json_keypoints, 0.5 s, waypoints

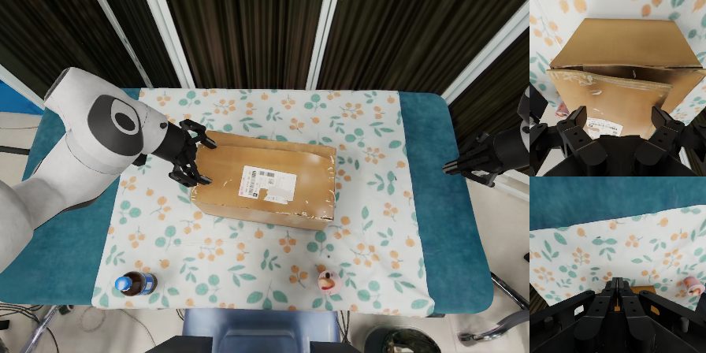R 520 -426 244, 5 37 -93, -99 14 0, 1. L 524 131 216, -2 -57 -82, 100 -3 -1, 85. Camera 256 -13 839, 36 2 -93, 4 -100 -1
{"right": {"points": [514.3, -469.9, 355.1, 530.5, -427.3, 243.6, 509.4, -424.3, 243.7]}, "left": {"points": [526.1, 200.0, 314.8, 576.0, 129.9, 216.1, 471.2, 132.9, 216.7]}}

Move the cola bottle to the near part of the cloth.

{"right": {"points": [514.4, -469.9, 355.2, 530.0, -427.2, 243.7, 510.0, -424.5, 243.7]}, "left": {"points": [487.5, 233.6, 355.6, 526.1, 167.5, 254.9, 446.1, 168.8, 255.1]}}
